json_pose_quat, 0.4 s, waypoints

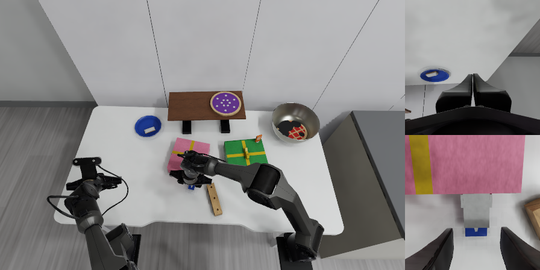R 238 75 56, 10 -1 -99, -25 -97 -1, 43. L 203 393 199, 59 21 -78, -18 98 13, 0. Camera -131 37 982, 54 -1 -84, -1 -100 0
{"right": {"position": [0.238, 0.075, 0.056], "rotation": [0.000, -0.991, 0.124, -0.052], "gripper": 0.043}, "left": {"position": [0.203, 0.393, 0.199], "rotation": [0.321, -0.062, 0.940, 0.093], "gripper": 0.000}}

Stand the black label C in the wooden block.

{"right": {"position": [0.224, 0.038, 0.082], "rotation": [-0.041, -0.997, -0.015, -0.060], "gripper": 0.044}}
